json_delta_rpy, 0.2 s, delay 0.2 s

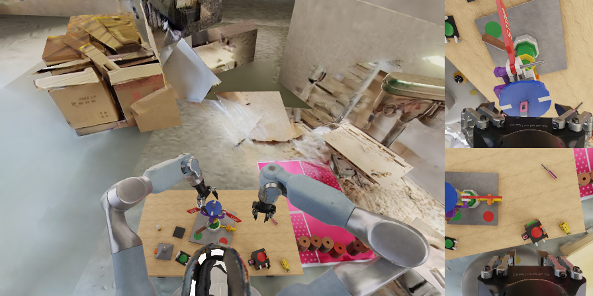R 357 -189 765, -5 1 -100, -21 -98 0, 35. L 503 20 607, -28 -41 -87, 85 -53 -2, 97. Camera -59 1 1676, 68 -3 -74, -1 -100 2

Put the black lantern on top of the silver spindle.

{"right": {"position": {"x": -10.8, "y": -8.6, "z": 0.4}}, "left": {"position": {"x": -5.3, "y": -18.0, "z": 9.0}, "rotation": {"roll": -0.4, "pitch": -0.2, "yaw": 3.6}, "grip": 0.49}}
